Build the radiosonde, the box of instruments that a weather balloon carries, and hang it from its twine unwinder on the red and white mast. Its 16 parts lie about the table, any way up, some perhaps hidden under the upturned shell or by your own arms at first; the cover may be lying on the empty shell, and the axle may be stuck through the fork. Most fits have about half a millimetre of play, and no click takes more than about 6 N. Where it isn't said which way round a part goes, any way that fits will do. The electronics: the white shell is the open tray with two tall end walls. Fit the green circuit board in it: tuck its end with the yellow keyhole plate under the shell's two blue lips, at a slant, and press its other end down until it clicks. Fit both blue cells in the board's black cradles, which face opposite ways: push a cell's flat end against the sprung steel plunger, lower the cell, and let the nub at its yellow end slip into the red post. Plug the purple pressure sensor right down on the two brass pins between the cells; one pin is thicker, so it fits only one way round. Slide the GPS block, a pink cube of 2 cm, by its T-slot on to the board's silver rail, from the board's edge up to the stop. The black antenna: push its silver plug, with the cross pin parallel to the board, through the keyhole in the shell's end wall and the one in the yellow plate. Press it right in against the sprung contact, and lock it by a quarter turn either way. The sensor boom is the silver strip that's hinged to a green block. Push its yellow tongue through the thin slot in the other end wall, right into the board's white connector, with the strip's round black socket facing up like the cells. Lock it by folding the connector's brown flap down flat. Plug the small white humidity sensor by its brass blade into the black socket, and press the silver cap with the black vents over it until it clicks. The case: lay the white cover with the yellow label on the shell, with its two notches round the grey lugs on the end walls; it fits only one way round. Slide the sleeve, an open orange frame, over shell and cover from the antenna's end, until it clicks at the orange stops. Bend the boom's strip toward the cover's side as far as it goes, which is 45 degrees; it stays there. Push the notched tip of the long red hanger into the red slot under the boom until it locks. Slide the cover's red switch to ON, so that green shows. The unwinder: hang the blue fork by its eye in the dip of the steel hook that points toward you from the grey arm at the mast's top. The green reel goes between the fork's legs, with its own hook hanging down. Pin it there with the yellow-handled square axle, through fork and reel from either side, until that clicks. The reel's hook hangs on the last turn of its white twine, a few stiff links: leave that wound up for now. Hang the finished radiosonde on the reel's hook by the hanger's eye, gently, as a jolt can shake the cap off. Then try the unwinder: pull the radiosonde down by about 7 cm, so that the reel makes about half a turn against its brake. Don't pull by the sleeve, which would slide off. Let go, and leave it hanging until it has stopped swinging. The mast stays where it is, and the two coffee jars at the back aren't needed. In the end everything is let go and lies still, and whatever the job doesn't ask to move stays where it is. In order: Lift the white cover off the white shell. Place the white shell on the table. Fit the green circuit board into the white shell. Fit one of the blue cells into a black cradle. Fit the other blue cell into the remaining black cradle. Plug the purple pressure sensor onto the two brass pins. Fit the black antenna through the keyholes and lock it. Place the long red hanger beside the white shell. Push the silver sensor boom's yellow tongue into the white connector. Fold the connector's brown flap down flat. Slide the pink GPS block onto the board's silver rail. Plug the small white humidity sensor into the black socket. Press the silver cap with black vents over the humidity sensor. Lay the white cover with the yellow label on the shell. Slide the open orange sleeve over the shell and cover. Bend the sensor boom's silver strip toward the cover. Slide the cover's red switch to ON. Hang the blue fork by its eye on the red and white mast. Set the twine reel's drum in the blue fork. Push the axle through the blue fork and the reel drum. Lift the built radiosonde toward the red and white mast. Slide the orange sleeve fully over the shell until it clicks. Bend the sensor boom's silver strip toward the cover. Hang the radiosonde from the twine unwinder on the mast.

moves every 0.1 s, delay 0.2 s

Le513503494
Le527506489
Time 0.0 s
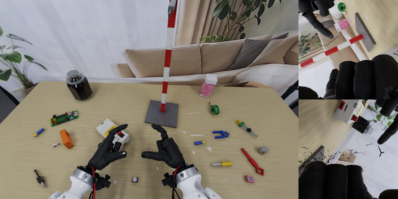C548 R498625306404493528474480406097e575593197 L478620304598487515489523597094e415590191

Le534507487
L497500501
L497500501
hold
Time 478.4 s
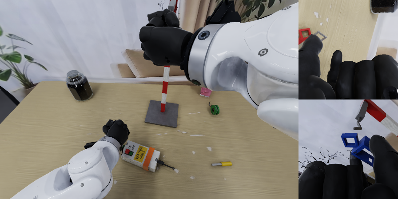C548 R509528330521526594598501478031e602551255 L460626316452585519537501593031e401584226

R499498499
R499498499
hold
hold
hold
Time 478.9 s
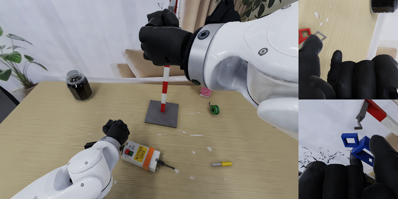C548 R509528330521526594598501478031e602550255 L460626316452585519537501593031e401584226

R500499502
R501498505
R502498507501500501490
R503498507e506488499
R503499508e506486499
R504498508
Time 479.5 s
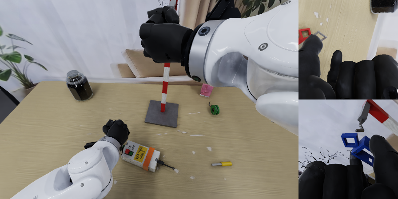C548 R509528331520526595598502479031e603549255 L460626316452585519537501593031e401584226

R502499508
R502500508
R502500508
R501501507
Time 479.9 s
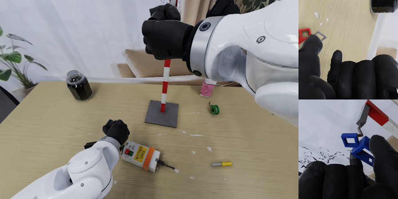C548 R510527334520525595598502479031e604546255 L460626316452585519537501593031e401584226

R501503507e503492499
R501503507e504491499
R503504507
R502504507
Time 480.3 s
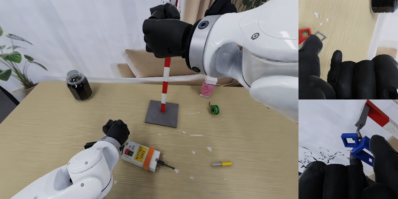C548 R510528337519525595598502479031e604545255 L460626316452585519537501593031e401584226

R502504506
R502506504
R501507503
R501508503
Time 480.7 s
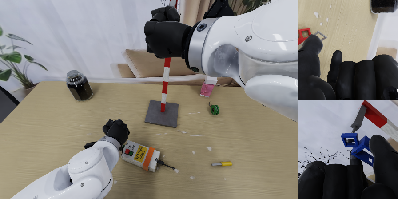C548 R510529339520525595598502479031e605544255 L460626316452585519537501593031e401584226

R501506502
R501503501
R501502500
R500502500
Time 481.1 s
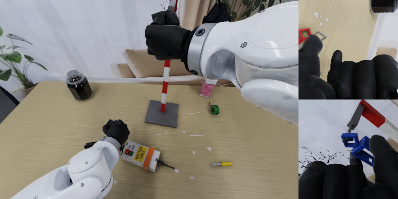C548 R511531339520525595598502479031e605544255 L460626316452585519537501593031e401584226

hold
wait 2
Re495515499
Re489528499
Re486534498
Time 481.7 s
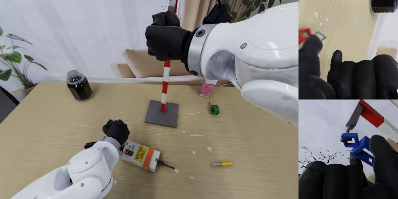C548 R511531339520525595598502479031e605544255 L460626316452585519537501593031e401584226

Re486530498
hold
R502502500
R503502501
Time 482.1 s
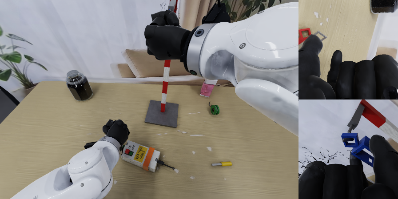C548 R510531339520525595598502479031e601553255 L460626316452585519537501593031e401584226

R502502501
R502501501
hold
hold
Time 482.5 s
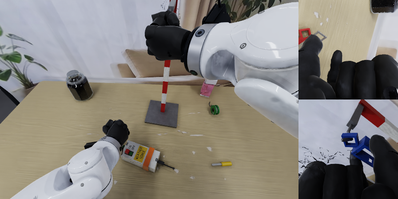C548 R510531339520525595598502479031e600555254 L460626316452585519537501593031e401584226

hold
hold
R500498500501500500519
R500496499501500500519
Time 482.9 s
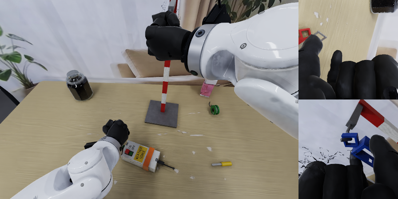C548 R511531340520525595598502479031e599556254 L460626316452585519537501593031e401584226

R499491488500500501516
R498485477499499502500
R506494479497496508488e516496485
R515508486494495514488e526496470
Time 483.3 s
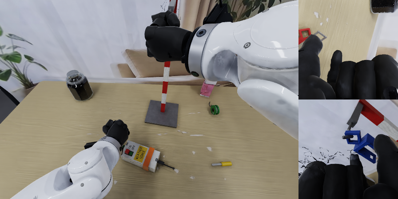C548 R510530336519527594598502479040e600556253 L460626316452585519537500593031e401584226

R523520494491496515495
R522522495491495515500
R522523497492495515500
R523524499492496515500
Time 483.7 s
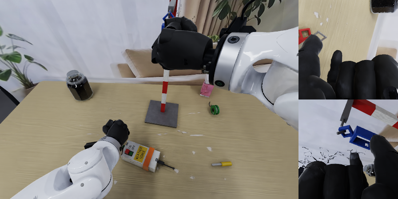C548 R513533331506537593598517486032e607556245 L460626316452585519537500593031e401584226

R523525500491496516500
R523524500491496516500
R522524501492497516500
R522525501492498516500
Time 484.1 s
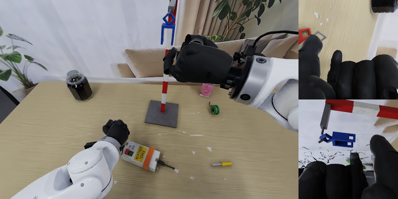C548 R521543328485549586591541492032e614555230 L460626316452585519537500593031e401584226

R521526501492498517500
R521525502493498517500
R521525503493499517500
R521525503493500517500
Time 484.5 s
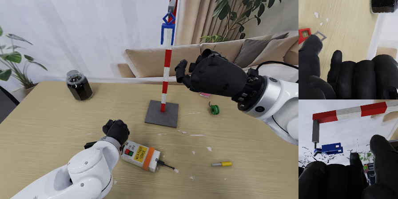C548 R528553328467552579578562492032e616555222 L460626316452585519537500593031e401584226

R520525503493500518500
R520524503493501518500
R520524504494502518500
R519524504494502517500
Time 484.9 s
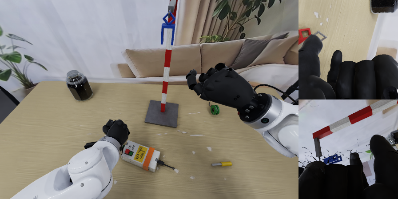C548 R536562328452549573560579486032e615559218 L460626316452585519537500593031e401584226

R519525504494502518500
R519524504494503518500
R519524505494504518500
R519523505494504517500
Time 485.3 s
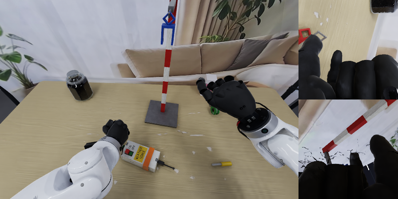C548 R542571329441541570536591478032e611567215 L460626316452585519537500593031e401584226

R519524506494505517500
R518524506494506517500
R518524506494506518500
R518523506494507517500
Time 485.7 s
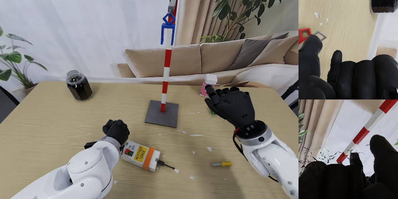C548 R549580330436530570510594469032e604575213 L460626316452585519537500593031e401584226

R518523507493508517500
R517522507493508517500
R517522507494508516500
R517522507494508516500
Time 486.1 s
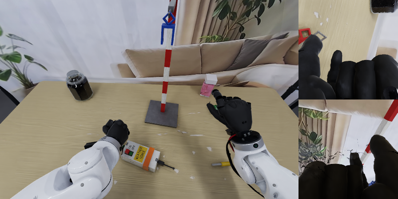C548 R556589333436520574483590461032e597582212 L460626316452585519537501593031e401584226

R517522507493509515500
R517521508492510515500
R517521508492511515500
R516521508492511514500
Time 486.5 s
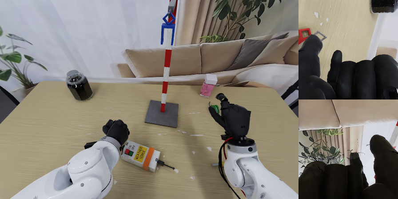C548 R562598335441513580458579456032e589588211 L460626316452585519537500593031e401584226

R516521509492511514500
R517521510492511514500
R517520510491512513500
R517518511491512512500
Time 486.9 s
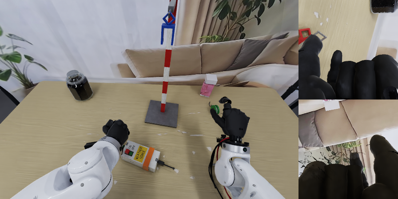C548 R569607338452511587436563456032e581592210 L460626316452585519537500593031e401584226

R516517511492512512500
R516518512491513512500
R516518512490513512500
R516517512490512512500
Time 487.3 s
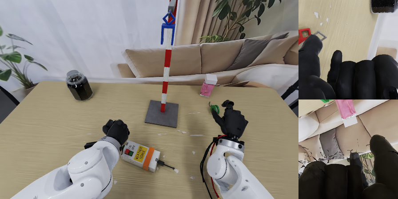C548 R575616342465515592419544462032e574595212 L460626316452585519537500593031e401584226

R516517513490512511500
R516517514490513510500
R514515514490512509500
R512512512492510508500
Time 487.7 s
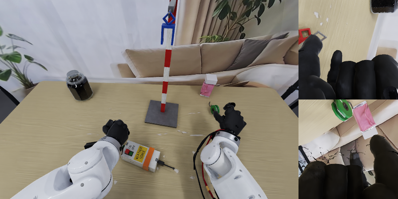C548 R581624346479525595407525473032e567596217 L460626316452585519537500593031e401584226

R511509510494508506500
R507505506496504503500
R506503506496503503500
R506505505496504503500
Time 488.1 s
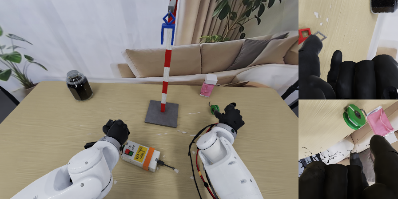C548 R585629350488533594402513483032e562596224 L460626316452585519537500593031e401584226

R506503506497505503500
R505504505497504503500
R505504506497503503500
R505504505497503503500
